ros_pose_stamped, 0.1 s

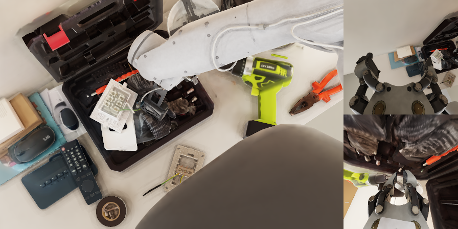R 435 -156 60, 10 -25 -96, 92 38 0, 15. L 458 350 343, 79 -21 -58, -25 -97 1, 121. Camera 193 18 1012, 16 -10 -98, -54 -84 0
right_pose: {position: {x: 0.4349, y: -0.1564, z: 0.0599}, orientation: {x: 0.550, y: 0.823, z: -0.078, w: 0.115}}
right_gripper: {position: 0.0152}
left_pose: {position: {x: 0.4582, y: 0.3501, z: 0.3428}, orientation: {x: 0.882, y: -0.109, z: 0.454, w: 0.064}}
left_gripper: {position: 0.1206}

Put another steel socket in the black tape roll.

right_pose: {position: {x: 0.4350, y: -0.1553, z: 0.0502}, orientation: {x: 0.550, y: 0.823, z: -0.078, w: 0.114}}
right_gripper: {position: 0.0153}
